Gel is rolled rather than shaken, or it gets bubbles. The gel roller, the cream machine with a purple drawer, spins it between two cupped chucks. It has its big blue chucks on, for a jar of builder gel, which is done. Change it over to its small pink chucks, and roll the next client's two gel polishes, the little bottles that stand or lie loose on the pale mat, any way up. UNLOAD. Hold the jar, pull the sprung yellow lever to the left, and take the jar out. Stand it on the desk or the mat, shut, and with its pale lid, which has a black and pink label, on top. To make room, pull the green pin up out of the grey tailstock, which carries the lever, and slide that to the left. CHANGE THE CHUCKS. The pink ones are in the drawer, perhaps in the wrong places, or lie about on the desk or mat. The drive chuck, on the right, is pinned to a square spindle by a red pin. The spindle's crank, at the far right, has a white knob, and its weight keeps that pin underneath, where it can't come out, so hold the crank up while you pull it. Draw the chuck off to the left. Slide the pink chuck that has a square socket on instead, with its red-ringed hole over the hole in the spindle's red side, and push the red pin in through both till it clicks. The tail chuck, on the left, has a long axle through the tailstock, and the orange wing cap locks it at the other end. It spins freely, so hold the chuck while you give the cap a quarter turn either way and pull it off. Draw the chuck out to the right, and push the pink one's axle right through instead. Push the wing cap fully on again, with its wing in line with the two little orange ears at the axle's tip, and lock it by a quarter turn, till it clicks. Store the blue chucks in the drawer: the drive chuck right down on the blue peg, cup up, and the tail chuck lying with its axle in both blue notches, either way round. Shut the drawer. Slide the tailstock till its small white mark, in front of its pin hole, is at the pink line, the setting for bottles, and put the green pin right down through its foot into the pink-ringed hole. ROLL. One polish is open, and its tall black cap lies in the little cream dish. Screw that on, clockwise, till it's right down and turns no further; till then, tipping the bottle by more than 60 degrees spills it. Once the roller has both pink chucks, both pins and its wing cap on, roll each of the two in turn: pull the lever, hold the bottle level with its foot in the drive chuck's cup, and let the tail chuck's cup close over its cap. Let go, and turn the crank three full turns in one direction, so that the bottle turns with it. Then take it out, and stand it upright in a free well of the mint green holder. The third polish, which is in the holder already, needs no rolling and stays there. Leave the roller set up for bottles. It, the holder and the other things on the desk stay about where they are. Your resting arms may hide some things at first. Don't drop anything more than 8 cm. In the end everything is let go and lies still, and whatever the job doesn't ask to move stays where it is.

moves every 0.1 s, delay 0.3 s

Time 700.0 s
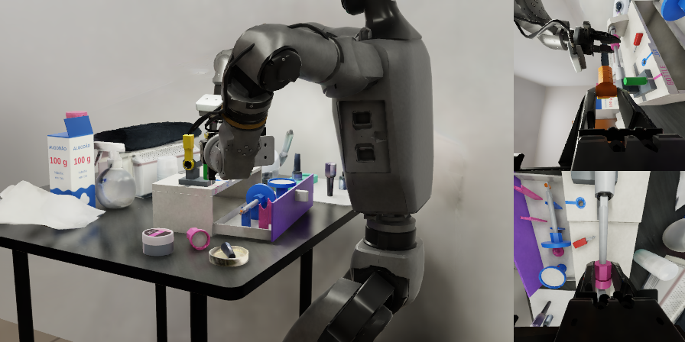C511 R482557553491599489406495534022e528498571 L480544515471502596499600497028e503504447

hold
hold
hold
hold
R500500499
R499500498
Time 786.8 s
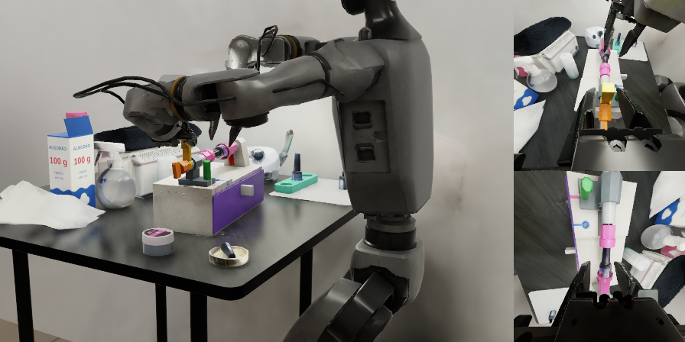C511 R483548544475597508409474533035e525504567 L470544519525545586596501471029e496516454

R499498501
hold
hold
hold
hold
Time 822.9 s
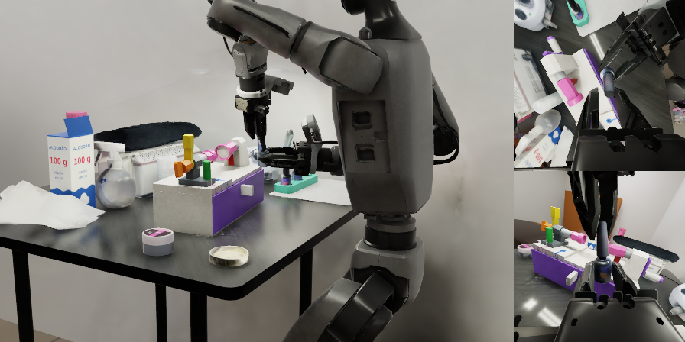C511 R502556553400495501502475597025e592545556 L501548548508593535567521429012e491487495

L507501502501502498489
L507501502
L506500501
L506500501
L505500501
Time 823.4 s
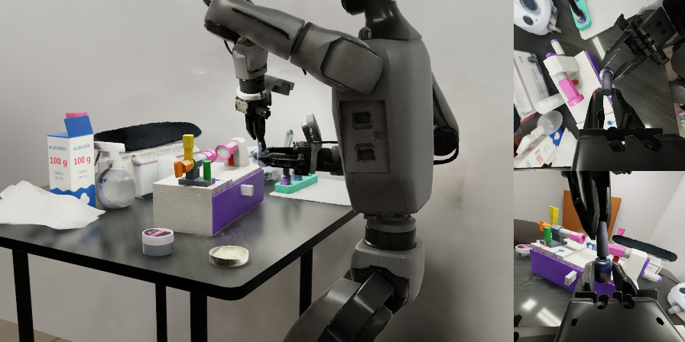C511 R502556553400495502503475597025e592545556 L501548549508593536567522429012e491488493

L504500501
L503500501
L502500501
L502500500
L502501502497519506490
L502503503494537513490
L501505503494549519490
R499498499 L500505502496551520490
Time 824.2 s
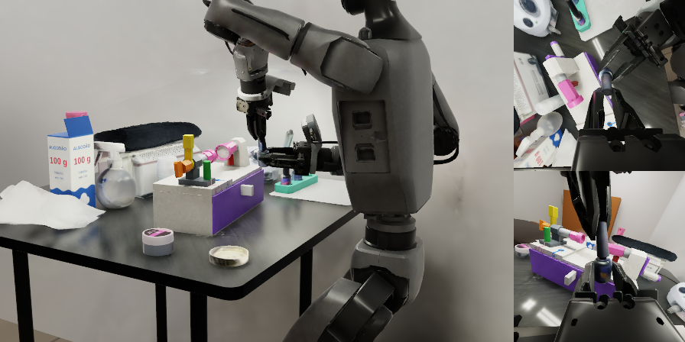C511 R502556553400496502503475597025e592545556 L502548549509594534557523421012e491488494

R499497498 L500504501500552518490
R499496498 L500503499502553516490e496509500
R499495498 L500503499503554515490e494512499
R499494498 L500502499503554515490
R498494499 L499501499503553515490
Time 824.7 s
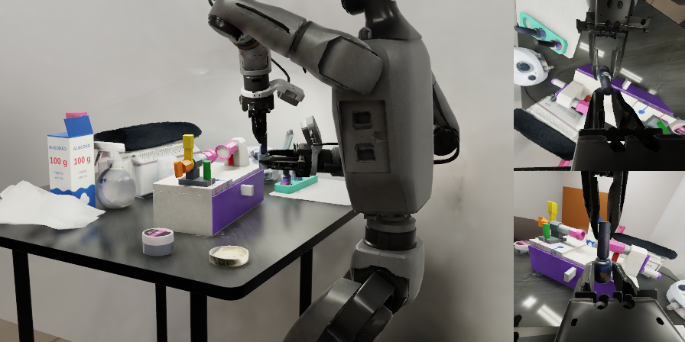C511 R502558553400498502502475597025e592545556 L502549550507597525478526406011e492488497

R499494499 L499501499504552514490
R499495500 L499502499504551513490
R499496500 L499503499503551513490
R499496499 L498503499503550513490e499516511
R499496499 L497503499503550513490e498521510
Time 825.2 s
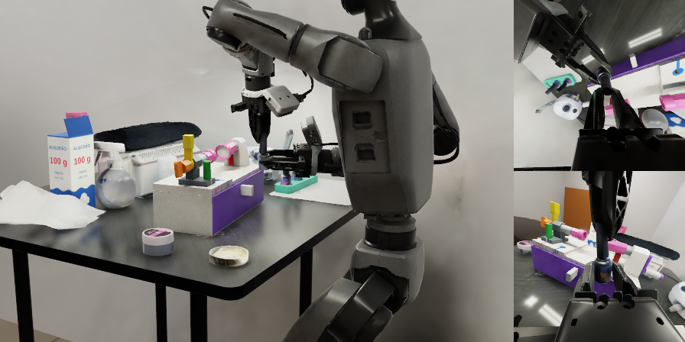C511 R502557553400497501501475597025e592545556 L502548551506596526416519449011e491492499

R500496500 L496502499503550514490
R500496500 L495501500503550515490
R500496500 L495500500504550515490
R499496500 L494500501505551516490
R499497501 L496503501505553516490
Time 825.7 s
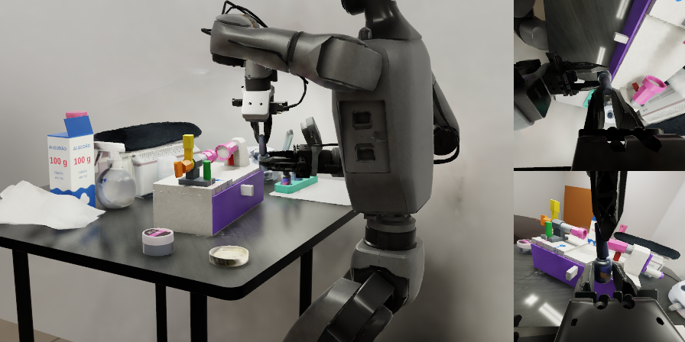C511 R502558553400499500501474597025e592545556 L503549551509596525404502526011e492494502

L498508500504554515490
R501504499 L499510498503553512490
R501504498 L498510496502552511490
R501503498 L497509495501533505490
R501501498 L495506495501514499490
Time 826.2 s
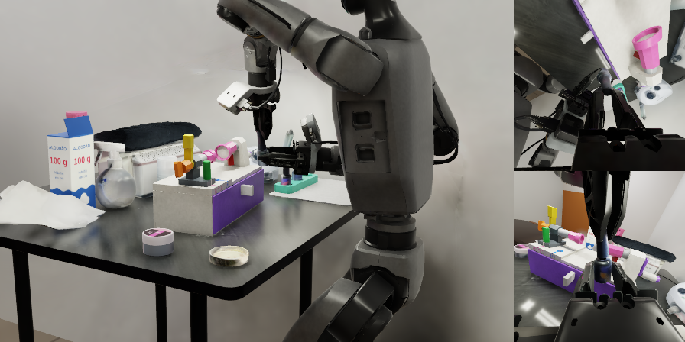C511 R502556554400495502503475597025e592545556 L504547552504597524455480587012e498481502

L495503497501501496490
L496502498
L496502498
L495502498
L495502498
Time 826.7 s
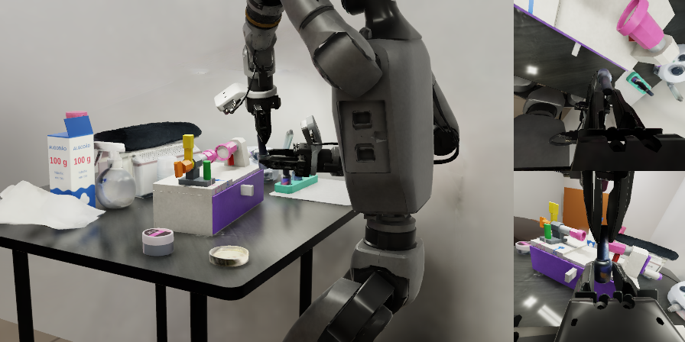C511 R502557553400497501502474597025e592545556 L504549552507597524483477596012e508473506

L496502498
L495502498500499500517
L495502498500499500517
R500502501 L495502498499499500512
R500518506501503492490 L494500498
R500516505501503493490 L495499499
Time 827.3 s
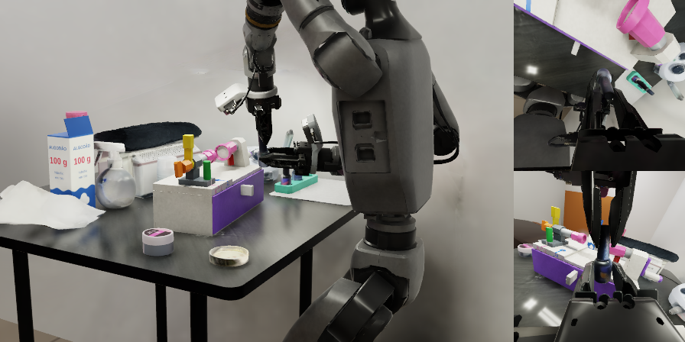C511 R502552551401489499501476597025e592545556 L505549552508597524484478596026e508473507

R501512504501502495490 L497498500
R501507502501501497490 L498499500
R501504501 L499499501499486495500
R501502501 L500499501497472490500
L500498501495455486500
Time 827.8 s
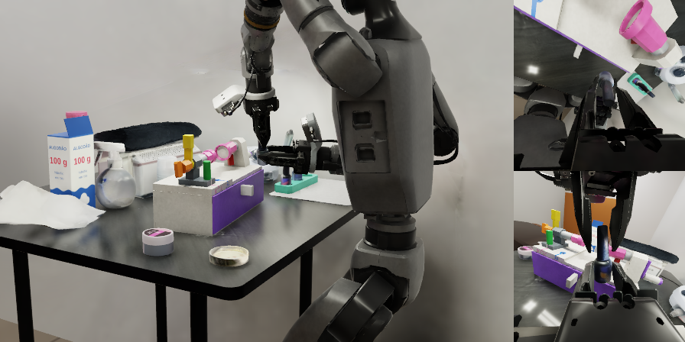C511 R502555552400494500502475597025e592545556 L503549551507597523483478596027e508473507

L501498501493447483500
L502499500493443482500e493506500
L502499500494442481500e490507499
L503499499493442482500
L503498500493442483500
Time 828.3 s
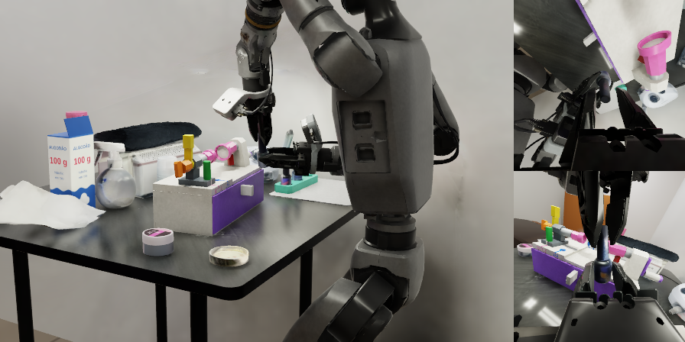C511 R502556552400496501502475597025e592545556 L503549552512597523426493567027e508474507

L504499500492442483500
L504500499492442483500e492507500
L504500498493453486500e490507497
L506498499495465488500
L507498501497482493500
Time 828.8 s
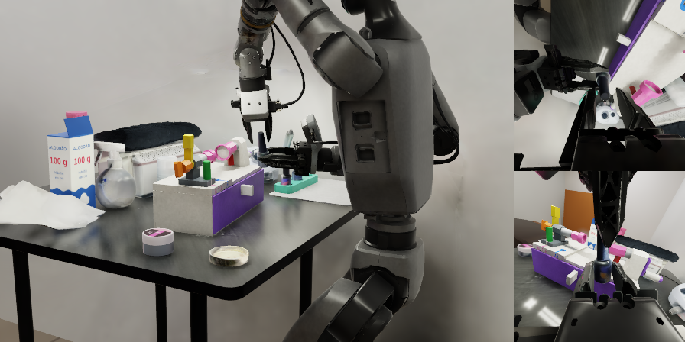C511 R502556552400496501502475597025e592545556 L501549551512596525403516483027e506476508

L503499500498492496500
L502499501
L502499500
L503500500
L503500499
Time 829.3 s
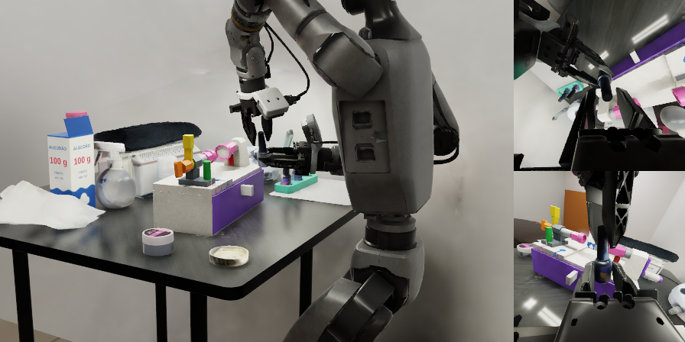C511 R502556553400496501502475597025e592545556 L502549551514596525415524453027e504477507

L502500499
L502500500
hold
hold
hold
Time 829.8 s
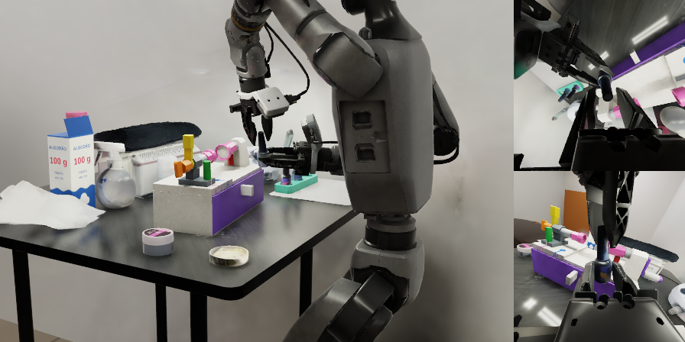C511 R502556553400496501502475597025e592545556 L502549551514596525415524453027e504477507

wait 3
L500497499502500503492
L499494497504499505492
L500496497503499503476
L500499498501499501479e496499494
L500501499500500500488e495502497
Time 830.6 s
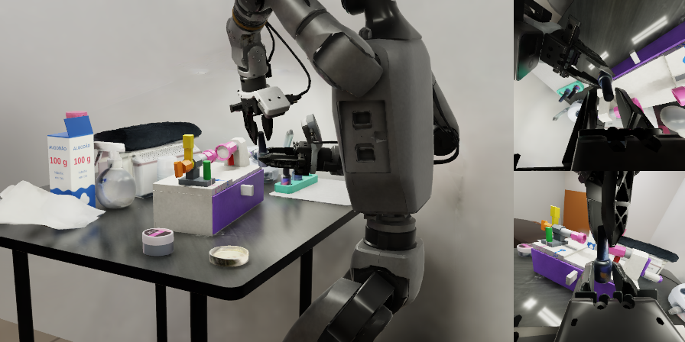C511 R502556553400496501502475597025e592545556 L503548550511596526414523454020e504477507

L501501499500500500488
L500501499500501500488
hold
hold
hold
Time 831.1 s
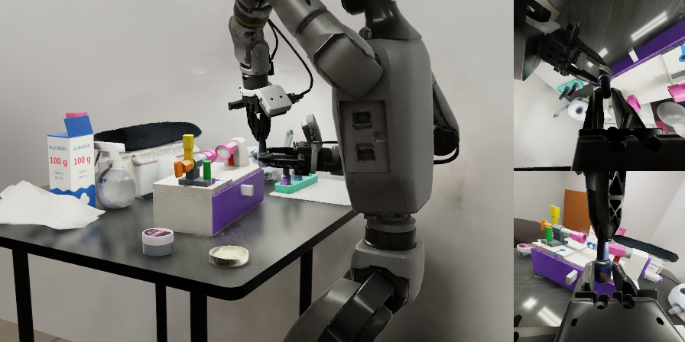C511 R502556553400496501502475597025e592545556 L502547550510596527415522453013e504475505

hold
L500501500502515504490
L500502500503530509490
L500503500504540513490
L500503500504542514490
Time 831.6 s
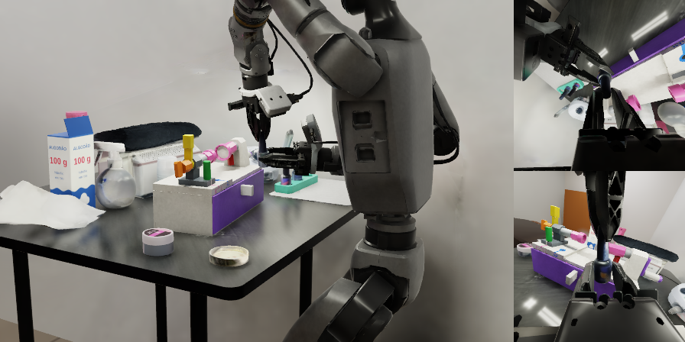C511 R502556553400496501502475597025e592545556 L502548550511595528412523457013e504476505

L500502500504543513490
R499498499 L500502500504544513490e491506495
R499498499 L500502500505544514490e491506494
R499498499 L500501501505544515490
R499497499 L500501500505544515490
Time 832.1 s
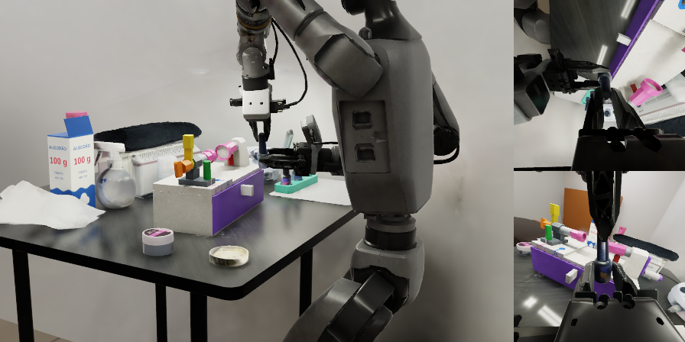C511 R502557553400497501502474597025e592545556 L503548551512595528402507518013e502477503

R500498499 L500501500504544514490
L501502500504545514490
L500500500500500500490
L500500500500500500490
hold
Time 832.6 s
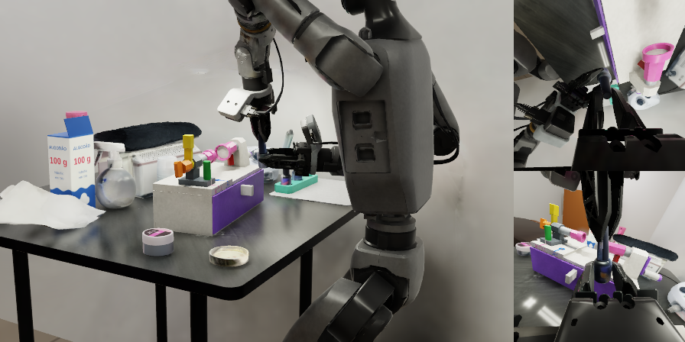C511 R502556553400497501502474597025e592545556 L503548551512595528433487573013e499478501

L500500501501506502490
hold
hold
hold
hold
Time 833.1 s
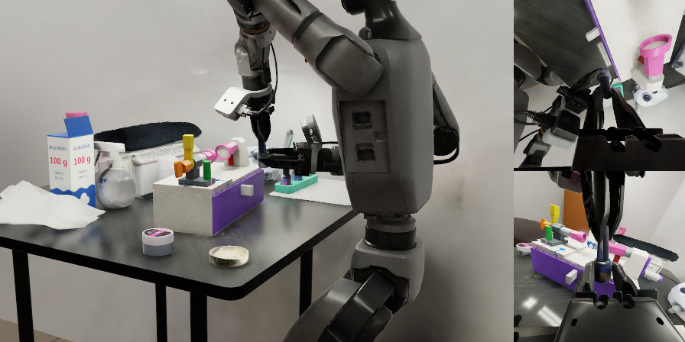C511 R502556553400496501502475597025e592545556 L503547551512595528432487573012e499478500

L500501500502516505490
L500501500503531510490
L500501500504542513490
L500501500505544514490
L499501499503528508490
L498501498502511501490
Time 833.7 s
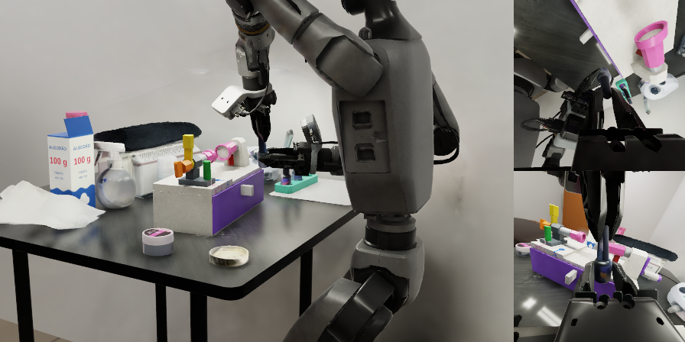C511 R502556553400496502503475597025e592545556 L504547552511596527465478591013e501476501

L497501498
L498501499
L498500500
L498500500
L498500500
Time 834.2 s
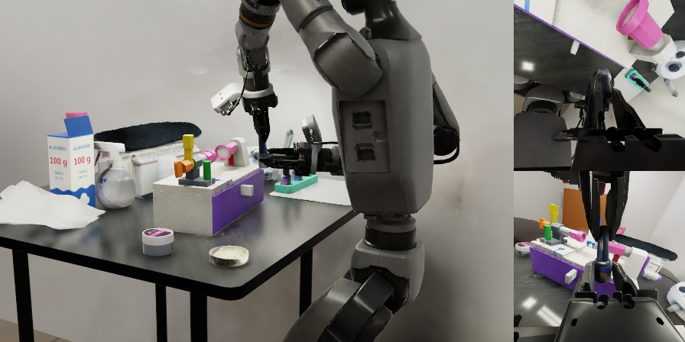C511 R502556553400497502503475597025e592545556 L504548551512595528483475595012e507473505

L498500500
L498500500500500501516
L498500500500500501516
L498500500500499501512
R500510505500502496490 L498499500
R501509504500502496490
R501507503500502497490
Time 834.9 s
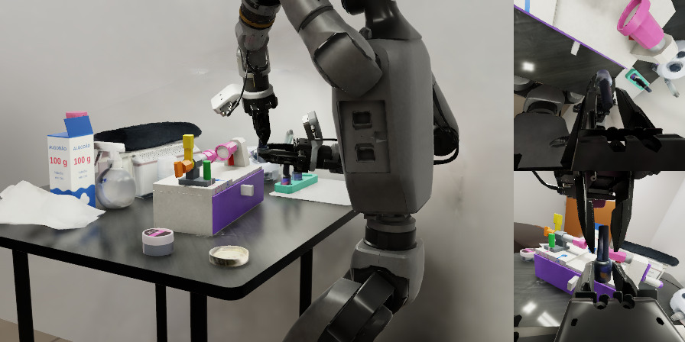C511 R502553552400492499501475597025e592545556 L504548551512595527483475595027e507473505

R501504502
R500502502 L500500500497486496500
L500500500494472491500
L501500500492457486500
L501500501491449483500e495504501
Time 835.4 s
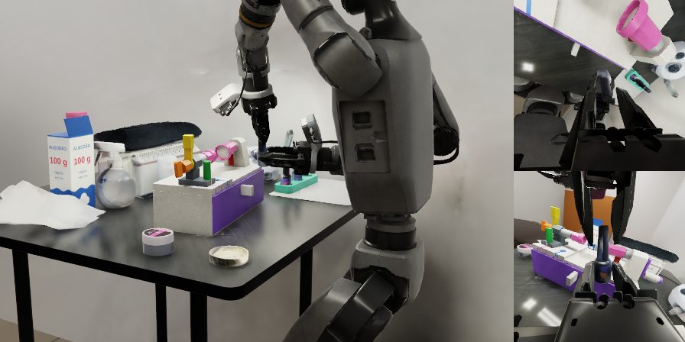C511 R502556552400495501502475597025e592545556 L503548551511596527479475595027e507473505

L501500501492443483500e492506500
L502501500492442482500
L503500499492442483500
L503500500492442483500
L505500500492442482500e493508502
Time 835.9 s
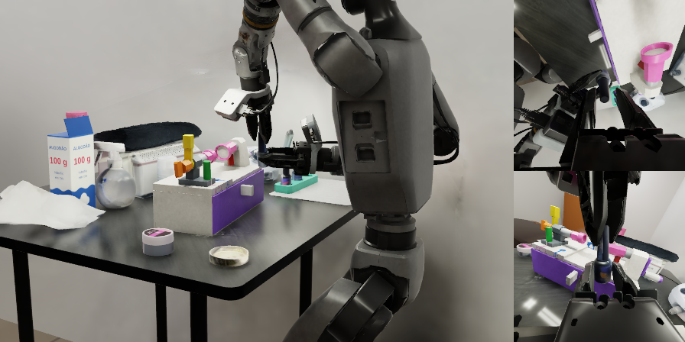C511 R502556552400496501502475597025e592545556 L502548551512596525416497554027e507474506

L504500500492442482500e489509499
L505499499494454484500
L506498501496466488500
L503499500498481493500
L502499501499491496500e496502498
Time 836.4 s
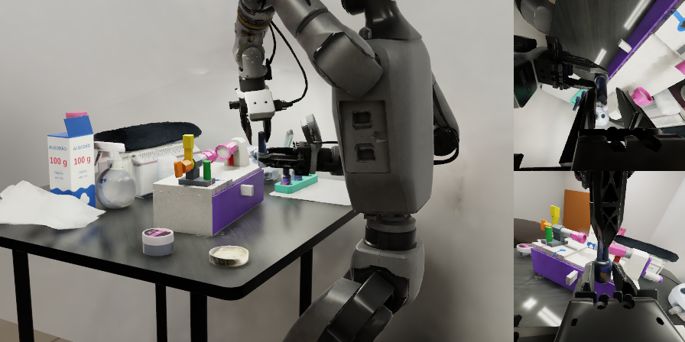C511 R502556552400496501502475597025e592545556 L502549551512596525406519472027e505476507

L502499502e496502498
L503499502
L503499502
L502500502
L502500501
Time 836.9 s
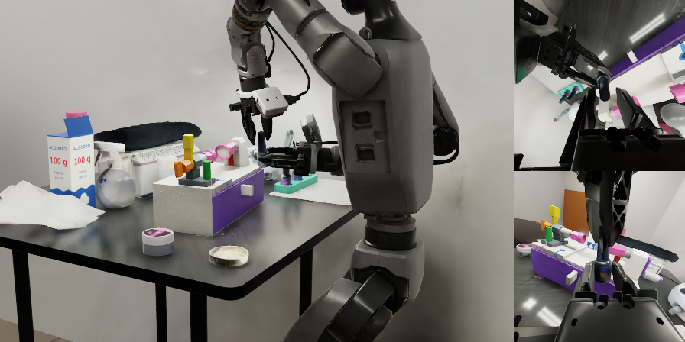C511 R502556553400496501502475597025e592545556 L502549550512596524413522456027e504477507

hold
hold
hold
hold
hold
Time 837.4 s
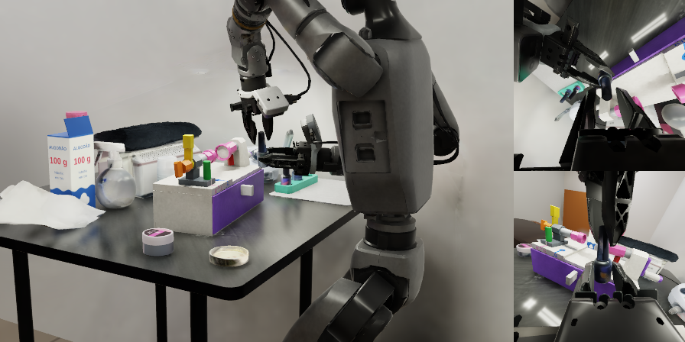C511 R502556553400496501502475597025e592545556 L503549551513596525413523456027e504477507

hold
L500498499502499502492
L499497499503497503492
L499497500503498503476
L499499500501499501480e497500496
L500499500500500500487e497501497
L500499501500500501487
L499499501500501501487
hold
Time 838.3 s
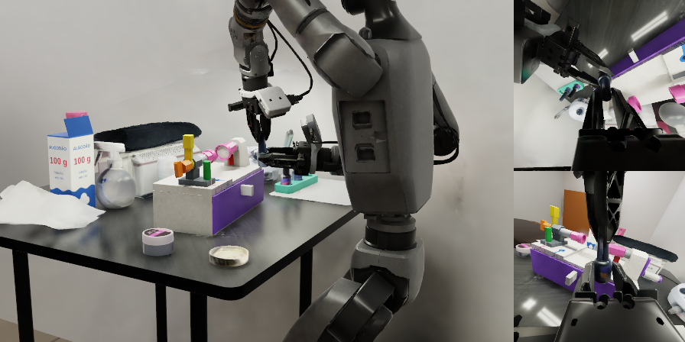C511 R502556553400495501502475597025e592545556 L503548550511596527414523454013e504476505

hold
hold
hold
L500500501502515504490
L500501501504530509490
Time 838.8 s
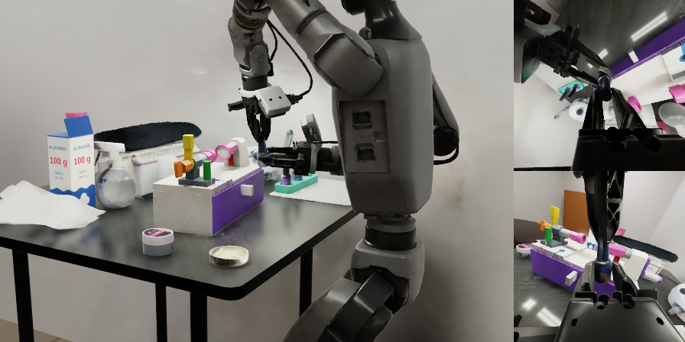C511 R502556553400495501502475597025e592545556 L503548550511596527414523455013e503476505

L500501500505540512490
L501502499504542513490
L500500500500500500490
L500500500500500500490
hold
